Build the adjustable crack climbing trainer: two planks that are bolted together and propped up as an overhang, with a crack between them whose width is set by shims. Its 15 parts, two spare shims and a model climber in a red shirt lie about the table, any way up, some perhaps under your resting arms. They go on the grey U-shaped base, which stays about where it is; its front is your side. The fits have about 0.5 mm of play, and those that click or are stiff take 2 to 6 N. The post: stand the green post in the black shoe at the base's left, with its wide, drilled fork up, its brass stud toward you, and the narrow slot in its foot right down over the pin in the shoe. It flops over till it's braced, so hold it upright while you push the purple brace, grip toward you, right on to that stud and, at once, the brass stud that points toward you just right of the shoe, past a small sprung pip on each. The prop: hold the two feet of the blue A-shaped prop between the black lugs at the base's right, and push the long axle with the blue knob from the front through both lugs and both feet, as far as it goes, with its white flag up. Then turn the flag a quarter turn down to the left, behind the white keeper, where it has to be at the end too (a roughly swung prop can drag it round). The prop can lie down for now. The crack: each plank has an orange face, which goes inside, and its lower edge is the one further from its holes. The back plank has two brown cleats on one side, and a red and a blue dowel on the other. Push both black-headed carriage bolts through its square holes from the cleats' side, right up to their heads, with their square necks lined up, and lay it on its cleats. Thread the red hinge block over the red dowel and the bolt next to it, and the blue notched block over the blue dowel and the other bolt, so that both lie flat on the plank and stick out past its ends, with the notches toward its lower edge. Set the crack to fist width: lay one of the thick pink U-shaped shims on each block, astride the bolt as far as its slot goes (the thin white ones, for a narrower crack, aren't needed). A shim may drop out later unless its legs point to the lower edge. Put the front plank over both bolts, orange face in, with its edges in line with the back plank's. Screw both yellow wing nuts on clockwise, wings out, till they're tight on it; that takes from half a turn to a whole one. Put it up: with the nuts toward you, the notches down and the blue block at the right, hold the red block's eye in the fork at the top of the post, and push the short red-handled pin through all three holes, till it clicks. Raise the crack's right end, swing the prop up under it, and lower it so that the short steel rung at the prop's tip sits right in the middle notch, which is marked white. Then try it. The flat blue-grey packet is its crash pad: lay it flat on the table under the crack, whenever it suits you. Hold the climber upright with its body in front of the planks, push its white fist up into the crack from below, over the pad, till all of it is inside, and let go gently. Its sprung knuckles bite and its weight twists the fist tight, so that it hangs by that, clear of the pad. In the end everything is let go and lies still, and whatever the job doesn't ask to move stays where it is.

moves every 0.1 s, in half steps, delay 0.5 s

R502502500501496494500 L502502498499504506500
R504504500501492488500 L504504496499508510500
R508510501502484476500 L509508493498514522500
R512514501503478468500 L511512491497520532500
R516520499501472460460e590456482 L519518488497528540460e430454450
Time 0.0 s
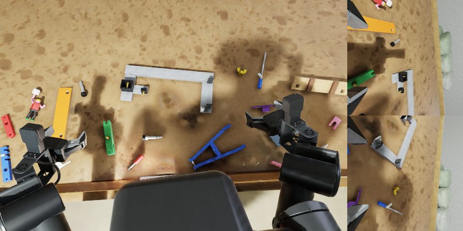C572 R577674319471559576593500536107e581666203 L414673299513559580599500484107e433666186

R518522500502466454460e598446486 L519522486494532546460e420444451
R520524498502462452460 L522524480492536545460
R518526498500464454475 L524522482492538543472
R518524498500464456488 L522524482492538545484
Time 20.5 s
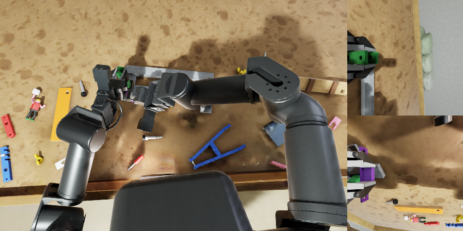C572 R460696335438575524425435509030e564610298 L451677356510541591599501489026e422665227

L498508498
L498508498
L498506498
L498506498
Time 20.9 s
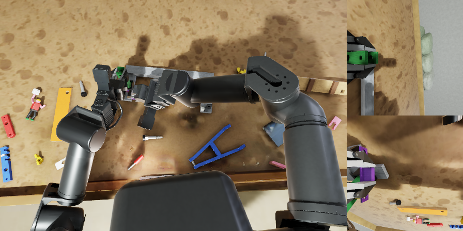C572 R460696338438575526425435509030e564610298 L451677356510541591599501489026e422665227

L498508498
L498508498
L498506498
L498506498
R500498500502502498490 L498508498
L498508498
R498498496 L498506498
Re506512497 L498506498
Re506512497 L498508498
L498508498
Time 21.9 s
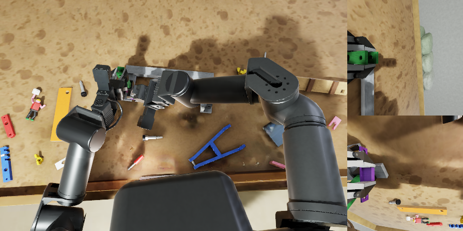C572 R460696338439574526425435509030e564612297 L451677356510541591599501489026e422665227

L498506498
L498506498
L498508498
L498508498
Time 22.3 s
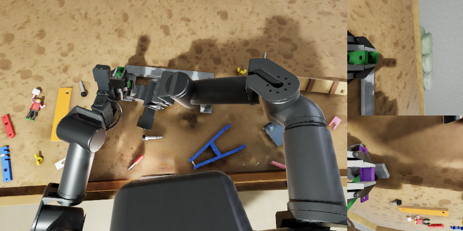C572 R460696338439575527424435509030e564612297 L451677356510541591599501489026e422665227

L498506498
L498506498
R500502502 L498508498
R501502506 L498508498
R501500510 L498506498
R499500510 L498506498
R497498510 L498508498
R497498508 L498508498
R497498510e502512496 L498506498
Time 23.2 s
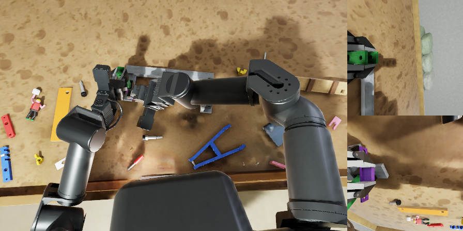C572 R460696338439575527424435509030e565613297 L451677356510541591599501489026e422665227

R499498512e502514496 L498506498
R501500510 L498508498
R503500514 L498508498
R500500500500500500490 L498506498
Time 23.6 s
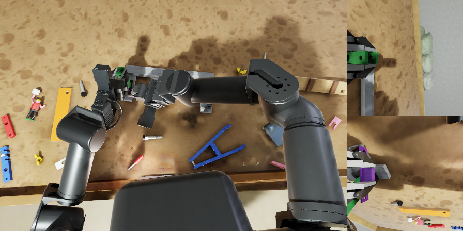C572 R461697340439575527424435509030e564613297 L451677356510541591599501489026e422665227

L498506498
L498508498
L498508498
L498506498
